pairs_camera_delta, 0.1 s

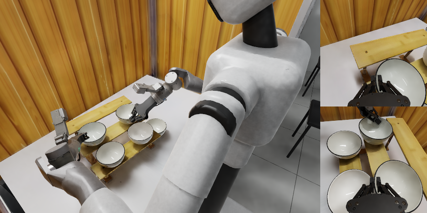R -127 60 821, -74 66 8, -53 -65 54, 7. L -331 120 744, -24 -12 96, 91 -37 18, 7. Camera 734, 0 -78 -62

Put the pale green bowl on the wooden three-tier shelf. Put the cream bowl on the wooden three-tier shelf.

R: position x=+0 y=+3 z=-1 rotation rx=+0.0 ry=+0.0 rz=-0.1 grip=-7 | L: position x=+0 y=-1 z=+0 rotation rx=+0.2 ry=-0.1 rz=+0.0 grip=-7
